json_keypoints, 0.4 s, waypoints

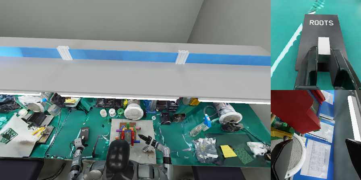R 240 -102 188, 42 91 -1, -27 13 95, 71. L 219 403 46, 88 23 -41, 25 -97 0, 14. Camera -48 -66 1090, 64 3 -76, 7 -100 2
{"right": {"points": [190.0, -211.0, 189.5, 252.0, -107.8, 144.9, 227.7, -95.8, 231.8]}, "left": {"points": [113.0, 375.0, 95.5, 223.2, 386.1, 46.4, 214.7, 418.9, 46.4]}}

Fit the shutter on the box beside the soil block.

{"right": {"points": [190.2, -210.8, 189.5, 252.2, -107.6, 144.6, 227.8, -95.6, 232.5]}, "left": {"points": [137.5, 205.3, 96.9, 234.9, 256.7, 48.2, 224.0, 273.4, 48.2]}}
